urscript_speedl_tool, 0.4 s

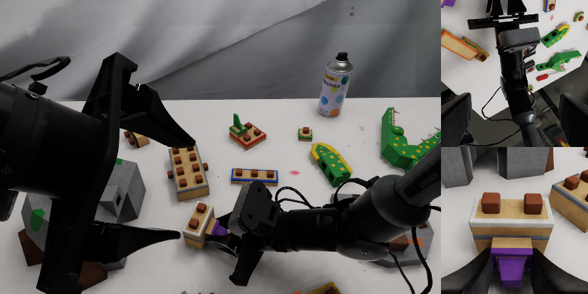R -25 449 269, -81 50 30, 34 -1 94, 31. L -55 195 164, 59 75 31, 15 -47 87, 75. Camera 471, -3 68 73, 100 5 0

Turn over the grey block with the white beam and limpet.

speedl(in_tool([0.000, 0.000, 0.000, 0.00, 0.00, 0.00]), a=5) # right
rq_move(205) # right
speedl(in_tool([0.000, 0.000, 0.000, 0.00, 0.00, 0.00]), a=5) # left
rq_move(64) # left
